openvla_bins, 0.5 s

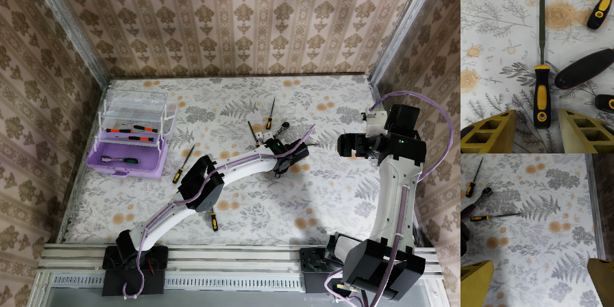R 375 -25 827, 6 -9 99, 100 -1 -6, 93. L 115 8 1065, -20 -14 97, 95 -26 15, 39. Camera 954, -5 -49 -87

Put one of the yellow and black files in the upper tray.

128 128 128 128 128 128 255 128 133 137 129 128 129 109
